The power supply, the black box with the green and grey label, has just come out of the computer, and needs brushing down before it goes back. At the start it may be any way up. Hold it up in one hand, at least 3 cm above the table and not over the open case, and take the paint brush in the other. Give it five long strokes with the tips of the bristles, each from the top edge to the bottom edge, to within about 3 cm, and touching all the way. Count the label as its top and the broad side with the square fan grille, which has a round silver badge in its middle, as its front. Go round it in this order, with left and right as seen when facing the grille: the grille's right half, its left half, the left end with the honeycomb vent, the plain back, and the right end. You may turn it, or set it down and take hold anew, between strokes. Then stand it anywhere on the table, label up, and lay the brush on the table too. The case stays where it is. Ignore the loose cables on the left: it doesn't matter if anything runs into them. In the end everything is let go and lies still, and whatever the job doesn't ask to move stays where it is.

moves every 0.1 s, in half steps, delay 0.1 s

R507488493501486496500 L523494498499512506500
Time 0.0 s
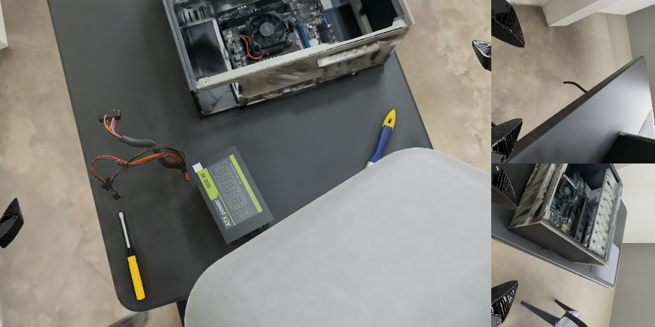C579 R596662339449558564578499563093e592656232 L382699278507560579599504488092e449654178

R515474487502472492500 L543488498499526514500
R533462476501458484500e611458504 L574482496498544522500e478470438
R539454469502446482500e631440506 L593478494496554528500e466460426
R540460461501438476500 L610476489496562532500
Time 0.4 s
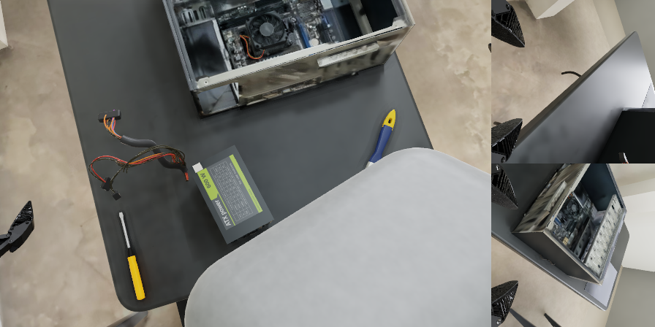C579 R599654334437562547554492583093e608648234 L395694278519563575591518462092e446650171

R533468460500434478500 L618476491495564534500
R517486454500434478500e619398497 L618474491495566534500
R510504449499434475500e603392496 L618472493497566534500e453464470
R487534442496432477460 L616472492497566534500
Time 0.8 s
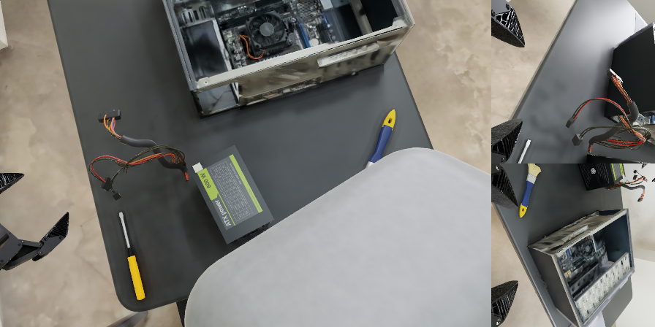C579 R602649327432570521513484598093e628634235 L415690277533570563564533430092e440644163

R475550440498432477460 L620472491495568534500
R454572434498432477460e534444515 L620470493497568534500
R444586432498434477473e529450520 L618468493498568532500
R434598432498440481489 L618468493498568532500
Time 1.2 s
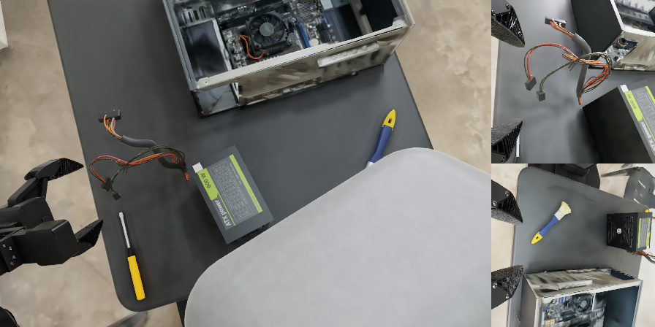C579 R596659315442581491463484592053e638620238 L437684275540581544516541410092e428638163

R431600435497444483500 L617466497499568535500
R428598441499448484500e511460549 L621466496499568535500
R427596445499452484500e510452563 L619464495500568533500
R436602442497454485500 L617466497498568530500
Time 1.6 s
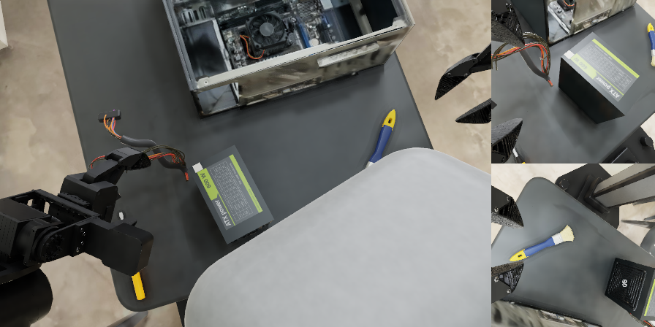C579 R580681302462588471427491568046e639616246 L463677274533592521458534416092e415637181

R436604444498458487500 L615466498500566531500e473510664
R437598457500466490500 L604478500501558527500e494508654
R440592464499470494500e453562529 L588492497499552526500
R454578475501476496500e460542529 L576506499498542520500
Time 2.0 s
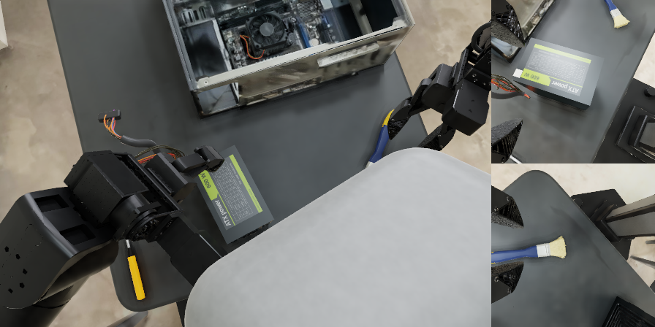C579 R569702293479590463412499547046e633622254 L483673273520598509423521440092e412638208

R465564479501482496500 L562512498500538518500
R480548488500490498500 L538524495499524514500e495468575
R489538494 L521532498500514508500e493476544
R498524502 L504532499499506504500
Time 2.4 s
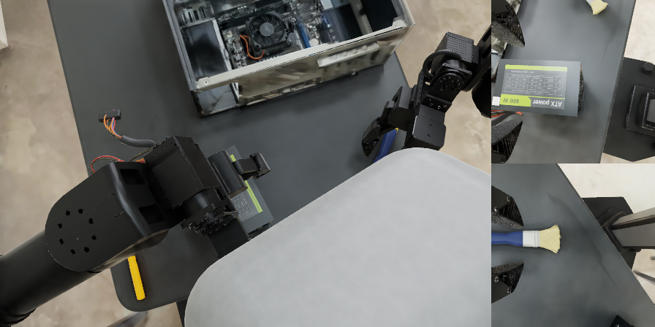C579 R565713290484591462408500540046e628628257 L492677273513599506412514455092e412635224

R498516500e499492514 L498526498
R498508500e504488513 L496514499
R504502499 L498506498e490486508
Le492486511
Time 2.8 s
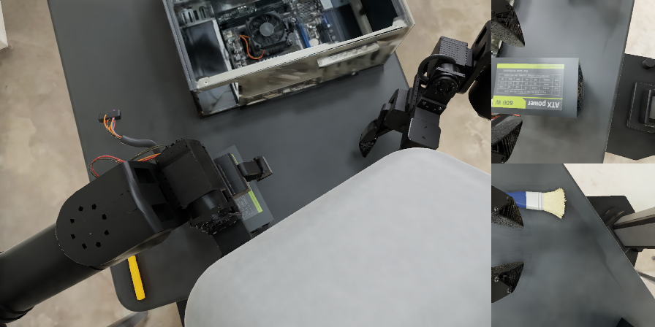C579 R564715290483591462408500540046e627628258 L492680273513599506411514456092e411633226

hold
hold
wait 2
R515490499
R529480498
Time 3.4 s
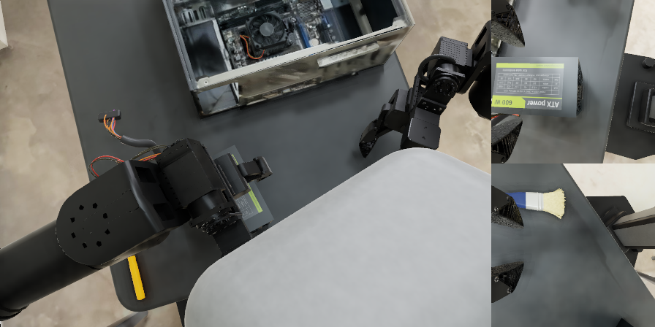C579 R565714290483591462408500540046e629626258 L492680273512599506411513456092e410632227

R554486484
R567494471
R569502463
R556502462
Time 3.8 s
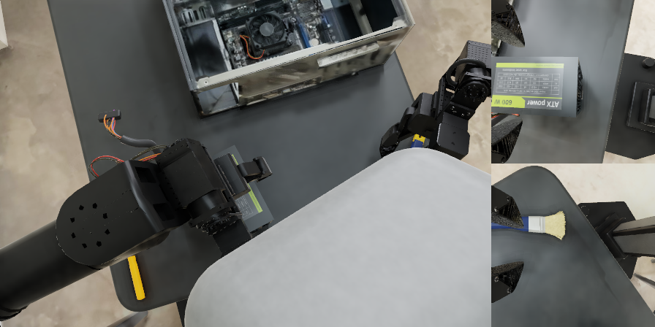C579 R575712287483591462408499540046e634619256 L492680273512599506411513456092e410632227

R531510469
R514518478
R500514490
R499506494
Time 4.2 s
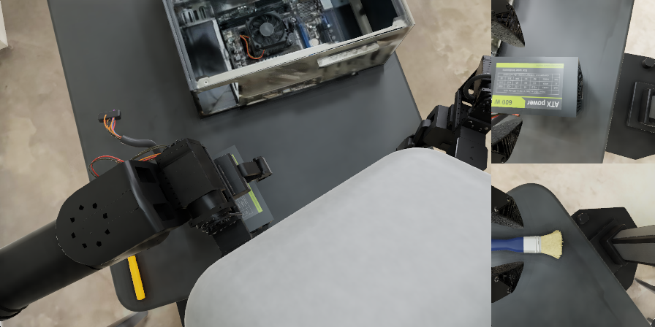C579 R580714282483591462408500540046e638614254 L492680273512599506411513456092e410632227

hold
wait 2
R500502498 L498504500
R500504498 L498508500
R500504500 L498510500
